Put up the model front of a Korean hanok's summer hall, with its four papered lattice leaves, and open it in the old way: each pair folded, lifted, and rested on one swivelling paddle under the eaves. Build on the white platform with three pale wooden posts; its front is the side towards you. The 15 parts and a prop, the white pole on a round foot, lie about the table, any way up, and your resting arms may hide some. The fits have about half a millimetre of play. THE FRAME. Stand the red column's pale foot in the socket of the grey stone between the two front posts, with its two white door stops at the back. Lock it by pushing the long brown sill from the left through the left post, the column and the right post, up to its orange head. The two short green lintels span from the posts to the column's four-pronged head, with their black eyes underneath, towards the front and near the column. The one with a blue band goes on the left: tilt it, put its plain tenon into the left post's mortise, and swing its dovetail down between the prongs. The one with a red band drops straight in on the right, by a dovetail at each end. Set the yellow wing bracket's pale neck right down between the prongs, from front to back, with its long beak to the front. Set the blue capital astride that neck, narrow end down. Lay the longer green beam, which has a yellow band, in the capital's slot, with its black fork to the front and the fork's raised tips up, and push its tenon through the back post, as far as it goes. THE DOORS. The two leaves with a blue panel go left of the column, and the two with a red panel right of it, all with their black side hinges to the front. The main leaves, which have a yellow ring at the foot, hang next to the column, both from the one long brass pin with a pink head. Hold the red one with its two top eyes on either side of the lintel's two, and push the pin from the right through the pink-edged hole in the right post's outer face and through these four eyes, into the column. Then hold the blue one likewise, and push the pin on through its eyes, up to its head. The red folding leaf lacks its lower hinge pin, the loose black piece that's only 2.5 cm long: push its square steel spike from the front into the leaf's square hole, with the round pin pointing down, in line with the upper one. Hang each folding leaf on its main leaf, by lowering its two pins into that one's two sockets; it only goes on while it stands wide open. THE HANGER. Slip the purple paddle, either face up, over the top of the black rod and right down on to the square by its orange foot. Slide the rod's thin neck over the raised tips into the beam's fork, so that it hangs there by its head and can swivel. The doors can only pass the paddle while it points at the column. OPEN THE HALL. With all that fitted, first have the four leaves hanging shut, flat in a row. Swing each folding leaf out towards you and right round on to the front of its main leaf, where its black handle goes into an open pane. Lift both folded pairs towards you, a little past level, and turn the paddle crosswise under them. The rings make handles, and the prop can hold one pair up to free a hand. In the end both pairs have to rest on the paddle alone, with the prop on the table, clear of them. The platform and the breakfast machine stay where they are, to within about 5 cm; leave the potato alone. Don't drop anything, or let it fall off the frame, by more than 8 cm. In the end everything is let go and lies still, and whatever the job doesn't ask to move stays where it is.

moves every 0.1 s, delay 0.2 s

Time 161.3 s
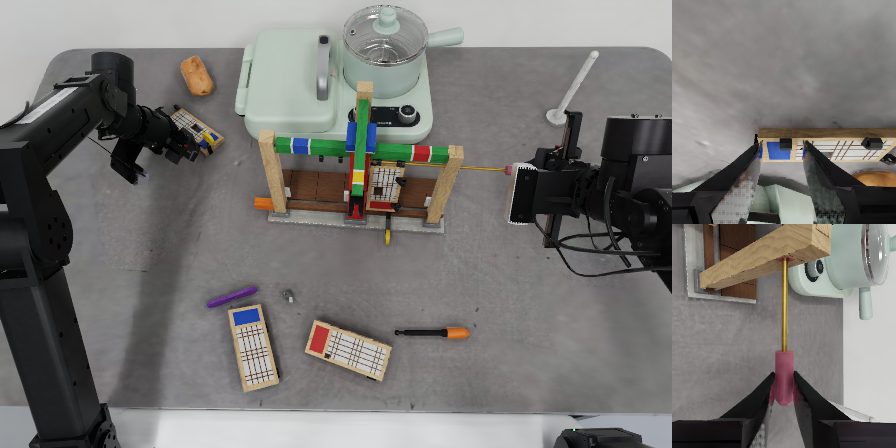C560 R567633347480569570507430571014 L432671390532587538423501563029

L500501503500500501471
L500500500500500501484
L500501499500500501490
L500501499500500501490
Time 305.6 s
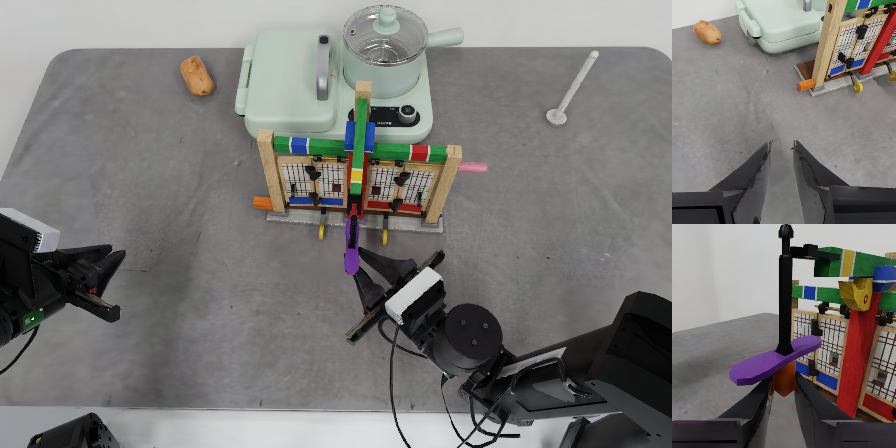C560 R505640318433501574574500567016 L431628313536558573590499457014

R500500505 L499494503
R499499507 L499494503
R499499507 L499494503
R499500507 L499494503
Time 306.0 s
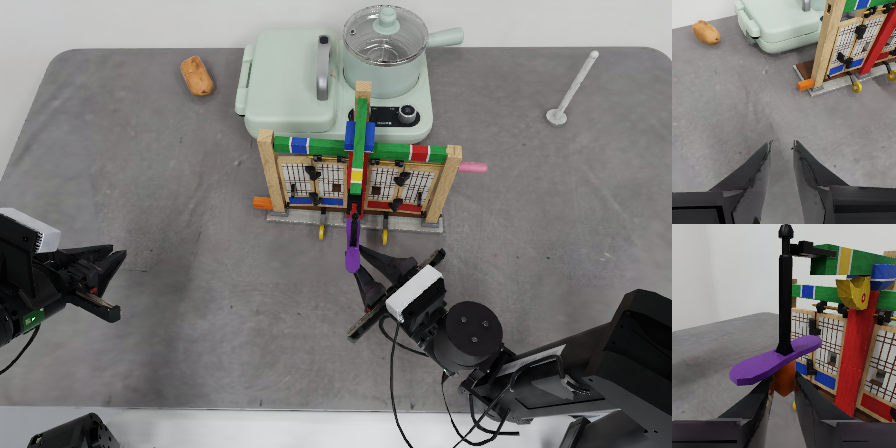C560 R505640320433501574574500567016 L431628313536558573590499457014

R499501507 L499494503
R499500507 L499495502
R499500507 L499496501
R500500507 L500497501
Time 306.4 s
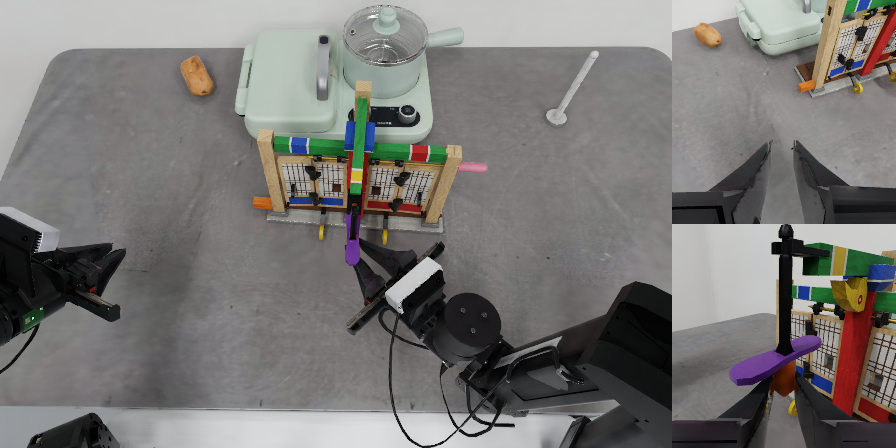C560 R505640322433501574574500567016 L431628313536557574590500457014

R500500507 L501497501
R499500508 L501497501
R499501508 L500497501
R499501505 L500497501
